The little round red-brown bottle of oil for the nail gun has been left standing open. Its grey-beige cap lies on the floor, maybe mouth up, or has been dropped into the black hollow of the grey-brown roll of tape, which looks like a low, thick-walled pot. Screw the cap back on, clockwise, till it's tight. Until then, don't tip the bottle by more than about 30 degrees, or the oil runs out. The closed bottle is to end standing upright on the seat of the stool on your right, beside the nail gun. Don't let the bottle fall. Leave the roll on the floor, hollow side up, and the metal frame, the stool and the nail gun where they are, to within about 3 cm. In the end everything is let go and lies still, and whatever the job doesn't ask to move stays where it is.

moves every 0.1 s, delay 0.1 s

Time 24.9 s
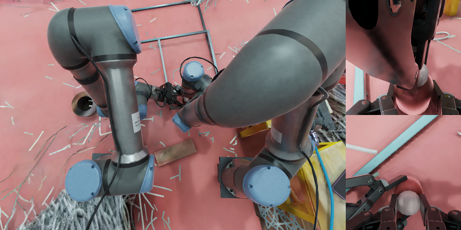C576 R519721326500600500589500454031 L520729326589546494493500400047

R500501500500510500490
R500501500500516500490
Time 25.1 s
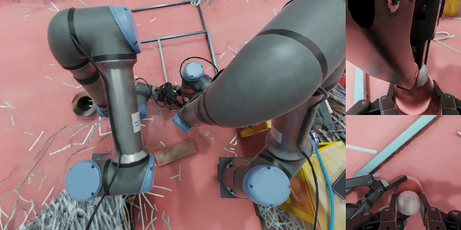C576 R519721326500600500587500452031 L520729326589546494493500400047

R500501500500518500490
R500500500500521500490
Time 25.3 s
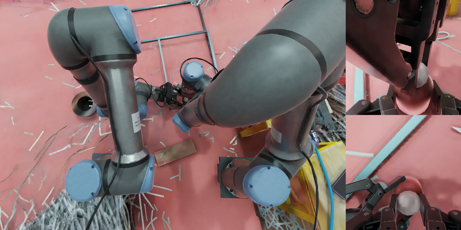C576 R519721326500600500582500443031 L520729326589546494493500400047

R500500500500523500490
R500500500500524500490
